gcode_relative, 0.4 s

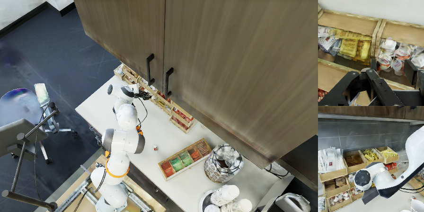R 642 272 118, 64 -35 -69, 16 93 -32, 48. Camera -15 -375 1722, 35 29 -89, 64 -77 0

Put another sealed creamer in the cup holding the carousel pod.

G91 G1 X0.0 Y0.0 Z0.0 A0.0 B0.0 C0.0 S48.2
